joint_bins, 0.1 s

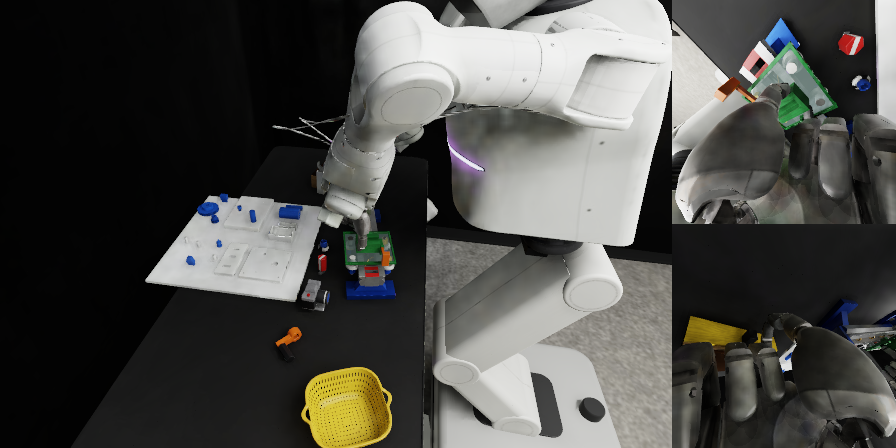R joints 108 -64 -65 98 -85 -28 -21, 372 -311 39, 5 17 -98, -97 25 0, 0, tips -37 -91 190, -38 -94 189, -24 -78 97, -5 -82 91, 16 -87 80. L joints 111 -25 -58 98 -119 -18 7, 336 95 108, 7 12 -99, 23 -97 -10, 36, tips -47 72 198, -46 119 198, -25 77 99, -5 79 94, 14 83 85. Camera 247 833 733, 15 -78 -61, -98 -19 0

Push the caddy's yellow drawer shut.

140 128 130 132 132 140 127 0 128 128 128 128 128 128 128 128 128 128 128 128 128 128 128 125 136 134 122 134 132 129 0 128 128 128 128 128 128 128 128 128 128 128 128 128 128 128
